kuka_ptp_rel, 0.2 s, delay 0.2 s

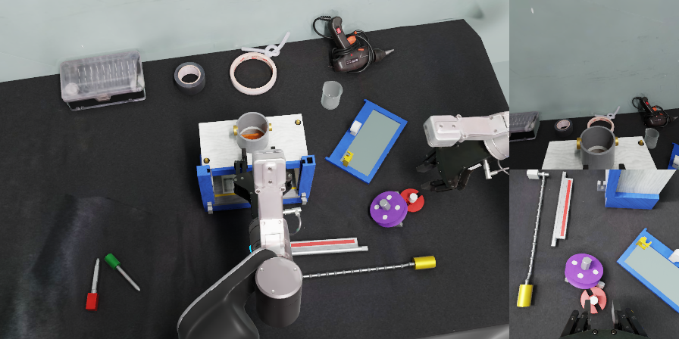R joints 83 51 -108 -54 45 -13 69, 485 -295 102, 2 60 -80, 100 -2 1, 24. L joints -24 8 57 -102 -40 26 65, 524 0 186, 96 -3 -28, -4 -100 0, 36. Camera 88 58 1110, 41 -6 -91, -14 -99 0

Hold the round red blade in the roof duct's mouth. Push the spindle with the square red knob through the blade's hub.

R: PTP_REL {A1 -0.72, A2 -0.36, A3 -0.63, A4 -0.86, A5 -1.16, A6 0.82, A7 -2.53}
R: GRIP(22.8)
L: PTP_REL {A1 5.57, A2 3.33, A3 -2.29, A4 -4.63, A5 3.51, A6 0.40, A7 -2.72}
L: GRIP(23.6)
